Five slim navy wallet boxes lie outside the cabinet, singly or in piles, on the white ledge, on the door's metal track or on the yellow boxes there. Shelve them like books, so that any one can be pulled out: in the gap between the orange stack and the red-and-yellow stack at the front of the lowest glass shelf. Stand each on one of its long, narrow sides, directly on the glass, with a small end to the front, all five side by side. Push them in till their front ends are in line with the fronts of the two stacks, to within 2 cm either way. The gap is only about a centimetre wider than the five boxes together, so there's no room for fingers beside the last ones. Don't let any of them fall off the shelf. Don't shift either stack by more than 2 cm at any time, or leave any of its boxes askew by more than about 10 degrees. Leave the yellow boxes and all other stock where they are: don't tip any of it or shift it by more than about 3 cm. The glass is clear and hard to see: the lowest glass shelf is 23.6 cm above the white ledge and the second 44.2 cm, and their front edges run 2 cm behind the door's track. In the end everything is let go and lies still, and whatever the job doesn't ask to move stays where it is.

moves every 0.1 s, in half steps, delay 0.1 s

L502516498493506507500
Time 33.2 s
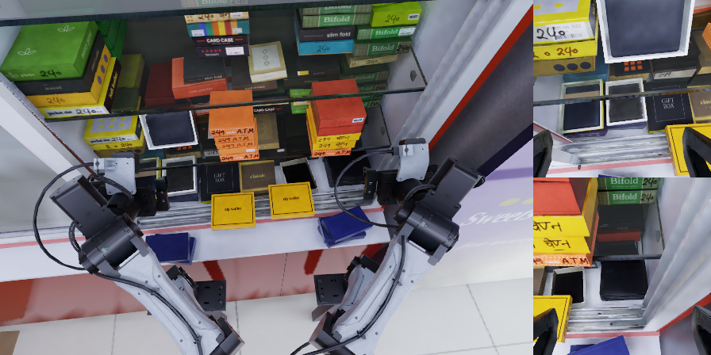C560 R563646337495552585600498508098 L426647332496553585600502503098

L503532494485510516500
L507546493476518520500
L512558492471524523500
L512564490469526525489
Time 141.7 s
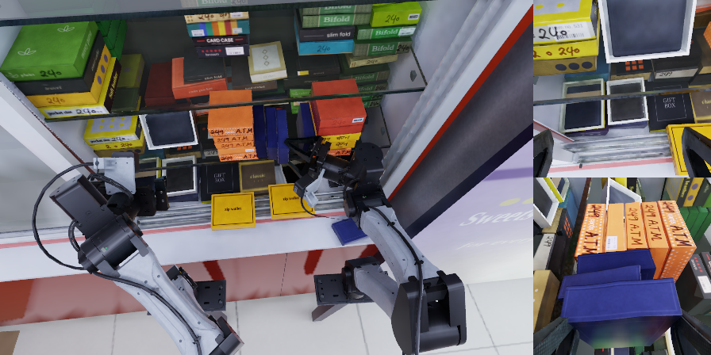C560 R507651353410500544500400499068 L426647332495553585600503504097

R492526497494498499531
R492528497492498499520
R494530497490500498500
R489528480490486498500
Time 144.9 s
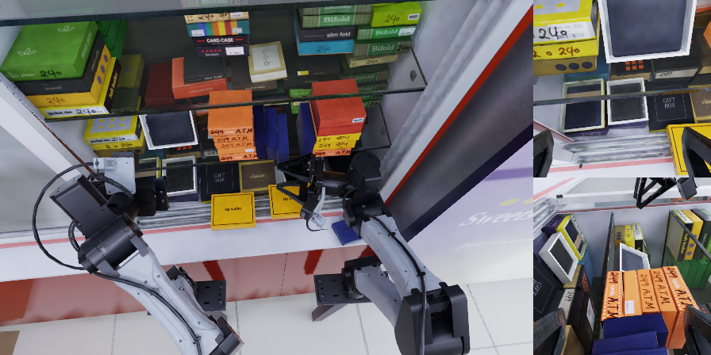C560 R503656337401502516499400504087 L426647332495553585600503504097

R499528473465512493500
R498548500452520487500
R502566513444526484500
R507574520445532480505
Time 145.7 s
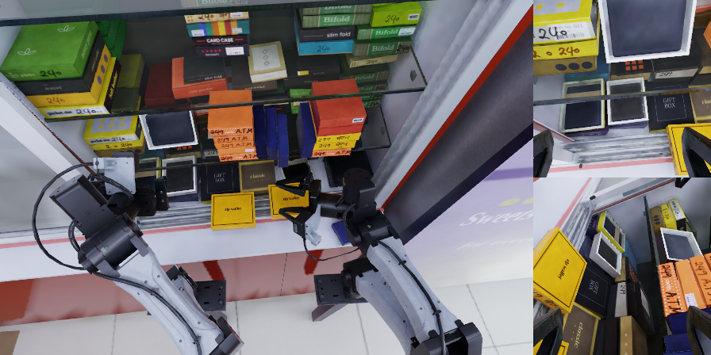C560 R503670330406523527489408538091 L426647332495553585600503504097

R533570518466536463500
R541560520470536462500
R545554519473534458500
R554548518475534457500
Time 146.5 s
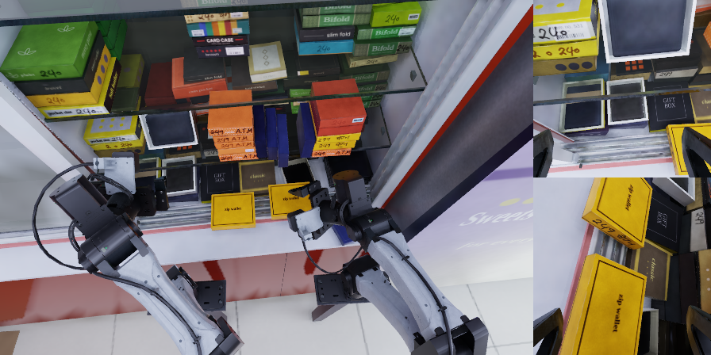C560 R515689333434564540475432569091 L426647332495553585600503504097

R574530506482528452500
R577526502483528450500
R579524500483528450500
R580524496483528450500
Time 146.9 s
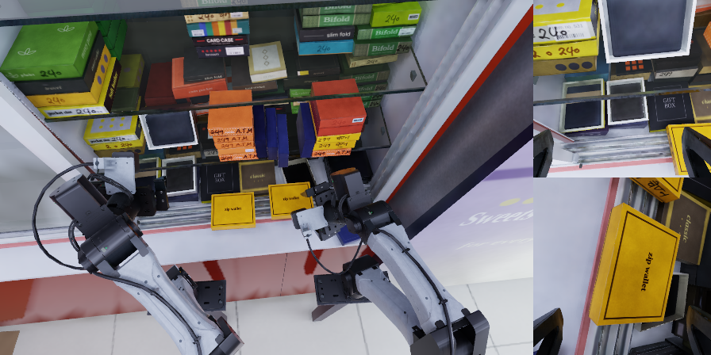C560 R525694333456581540471446579091 L426647332495553585600503504097

R581522492481526450500
R579522490478526451500
R577520488478524451500
R574522483478522451500
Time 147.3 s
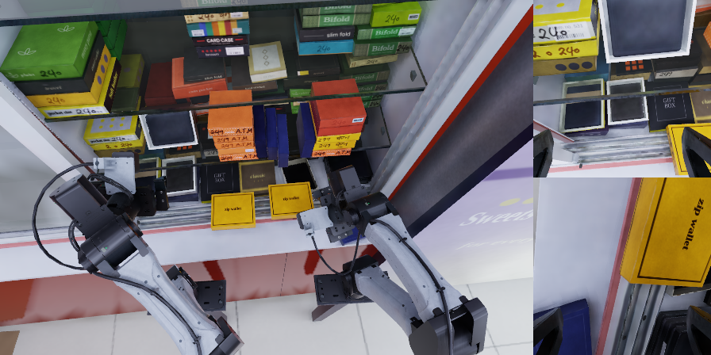C560 R535699331481592534468462587091 L426647332495553585600503504097

R569522480478520453500
R552514485484516465500
R545510488487512469500
R538508491489510472500
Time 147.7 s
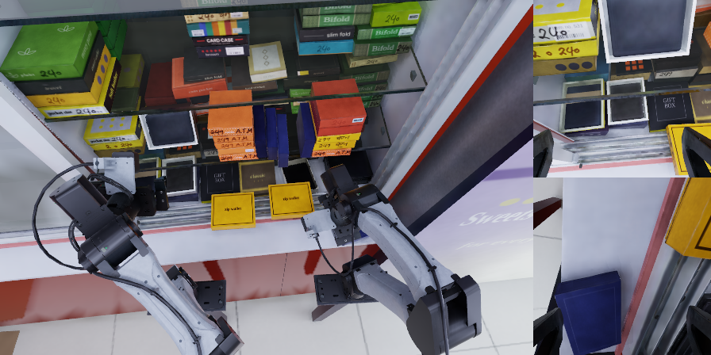C560 R543704329502597523469479593091 L426647332495553585600503504097

R535510488487508471500
R530508489488506475500
R526506491490506478500
R524506490489504480500
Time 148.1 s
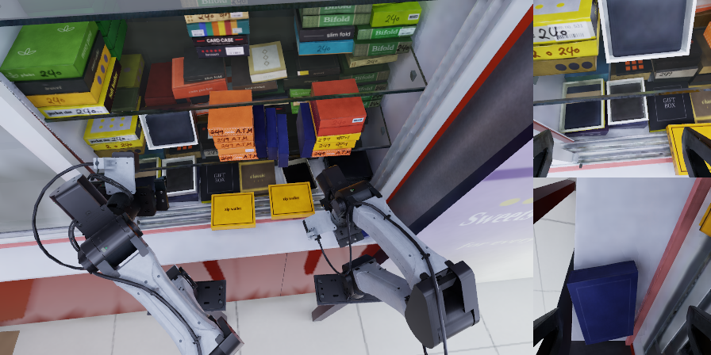C560 R547706327513598517468488594091 L426647332495553585600503504097

R522508490488504479500
R521508488488504479500
R521508488488502477500
R518504489491502482500
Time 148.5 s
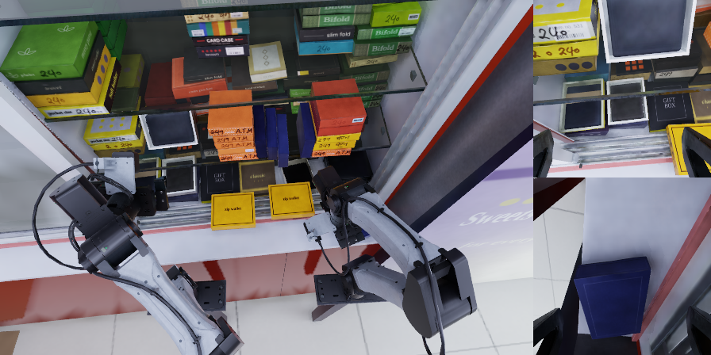C560 R548708326521597512468495595091 L426647332495553585600503504097

R516500493494504487500
R513498494498504491500
R511498494498504491500
R512498492495502493500
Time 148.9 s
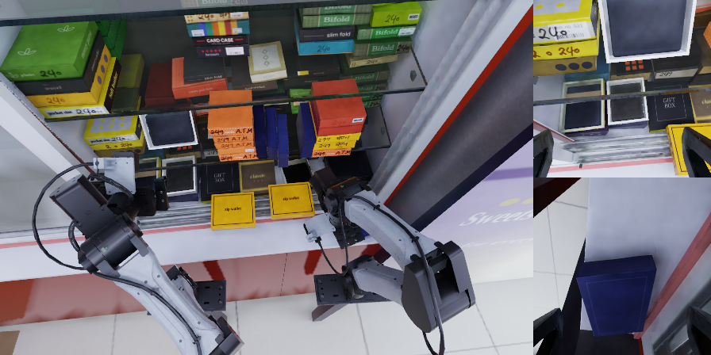C560 R549709326524596511468498595091 L426647332495553585600503504097

R512498492495502493500
R509498494495502493500
R507498495
R504498499
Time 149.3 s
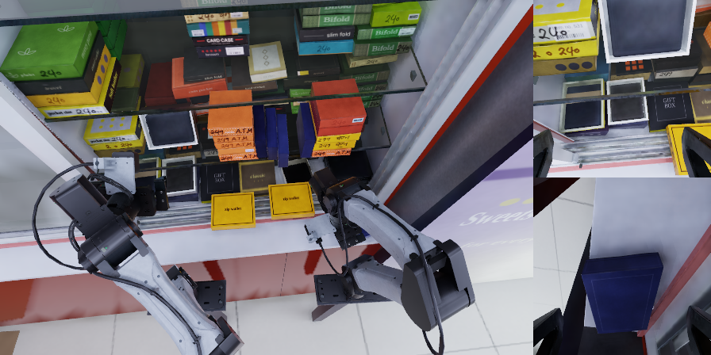C560 R550709325527596509469500595091 L426647332495553585600503504097

R500496502
R497496504
R497496504
R497498504
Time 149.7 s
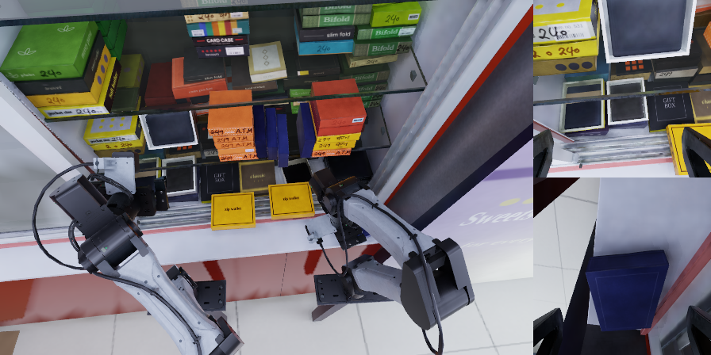C560 R551709325528596508469501595091 L426647332495553585600503504097

hold
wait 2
R499520508507502497500
R501542514511506494500
R502562509509504494500
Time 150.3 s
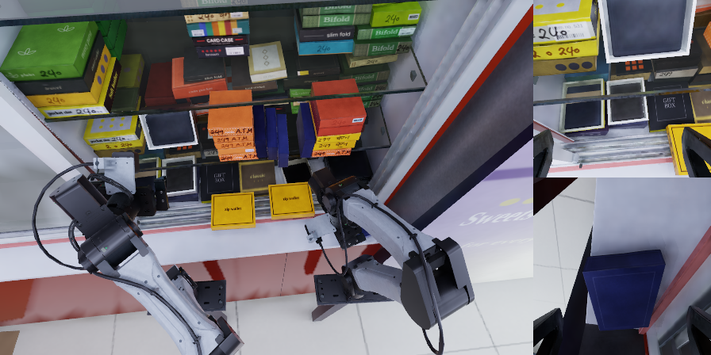C560 R550709325529595509469500595091 L426647332495553585600503504097

R504572503505504495500
R502558502
R499542506504502499500
R499524506504502501492
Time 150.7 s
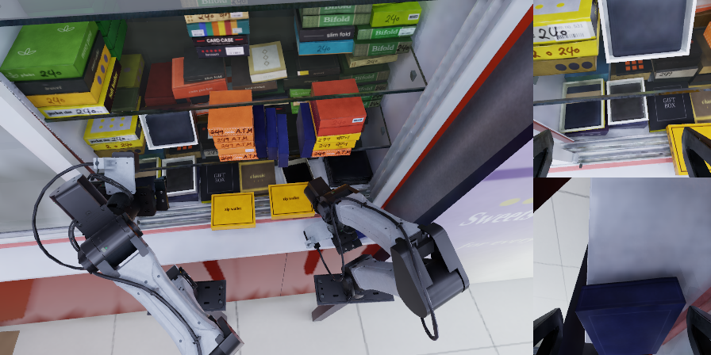C560 R551718324532594508470502595091 L426647332495553585600503504097

R499516504504500501492
R502512500502500500484
R505512497502500500484
R505510495500500500484
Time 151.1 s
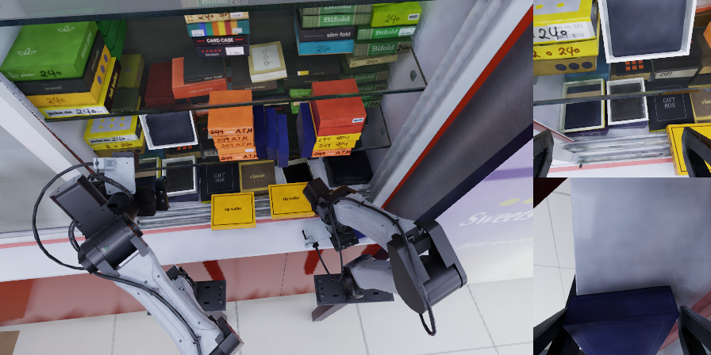C560 R550720326532594510470500596075 L426647332495553585600503504097

R505508493498500498484
R505508493498500498484
R505510493498500498484
R508490489496500497492
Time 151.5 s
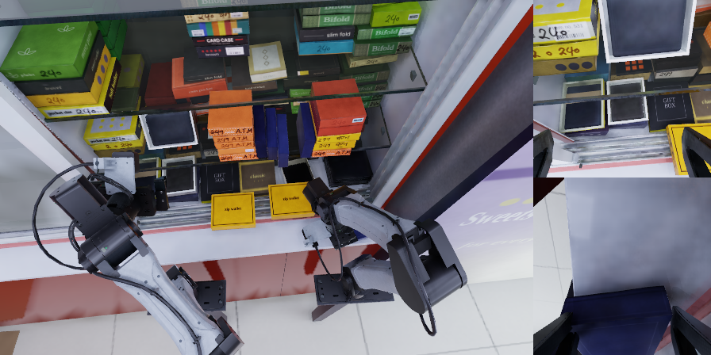C560 R550720326532594511470499596068 L426647332495553585600503504097

R509470483492500497492
R500454480496504511492
R488438479501506527490
R472428485509506542490
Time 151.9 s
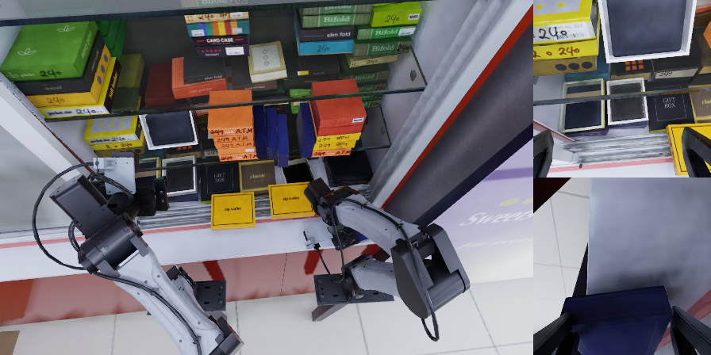C560 R551717324530595509471500596068 L426647332495553585600503504097

R464428483512504547490
R459430482513498549490
R454430483517492550490
R451428489522488549490
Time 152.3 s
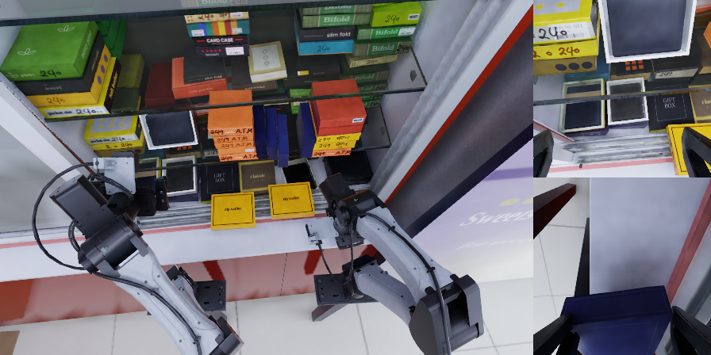C560 R548708323513598518477486596067 L426647332495553585600503504097

R447424492525484549490
R444422496528480548490
R443420500532478547490
R441418501534476547490
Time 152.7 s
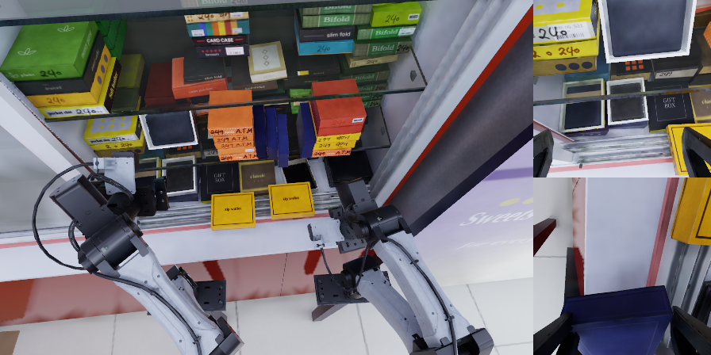C560 R543698320491595530479468592067 L426647332495553585600503504097

R438414503538474546490
R436410506540474546490
R435404508544472547490
R435398512546472547490
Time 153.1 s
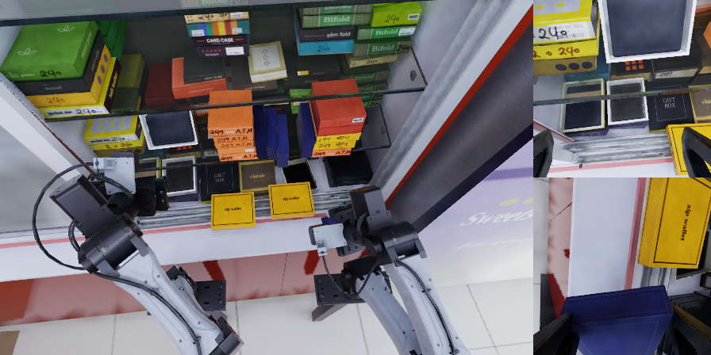C560 R537689319468585543479450584067 L426647332495553585600503504097

R434390516552472548490
R432384516554470547490
R434378516556468547490
R438376517559468545490
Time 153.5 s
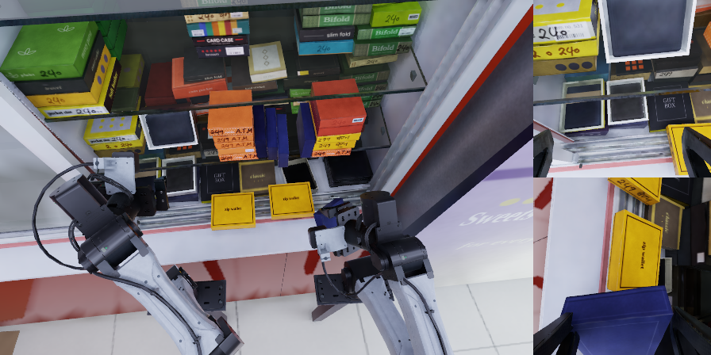C560 R530680319449569552483433573067 L426647332495553585600503504097

R440374515559468545490
R441372510563464542490
R444376508562462540490
R450380505563460536490
